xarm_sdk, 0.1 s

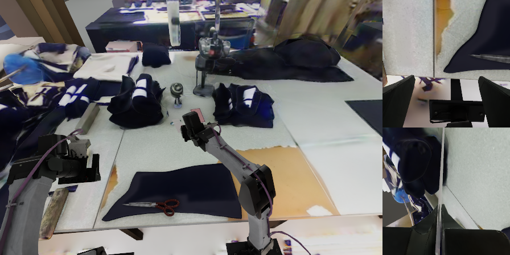R 507 -35 241, 79 14 -59, -58 -10 -81, 2. L 269 354 251, 47 1 -88, 0 -100 -1, 84. Camera -48 -41 853, 68 -5 -73, -8 -100 -1
right.set_servo_cartesian([507.1, -35.5, 241.1, -126.3, 0.0, -80.3])
right.set_gripper_position(18)
left.set_servo_cartesian([268.8, 354.1, 250.9, -179.4, -27.9, -0.3])
left.set_gripper_position(816)

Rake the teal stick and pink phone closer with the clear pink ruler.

right.set_servo_cartesian([463.1, -49.6, 244.4, -128.4, 0.4, -78.3])
right.set_gripper_position(0)
left.set_servo_cartesian([268.8, 354.1, 250.9, -179.4, -28.0, -0.3])
left.set_gripper_position(827)
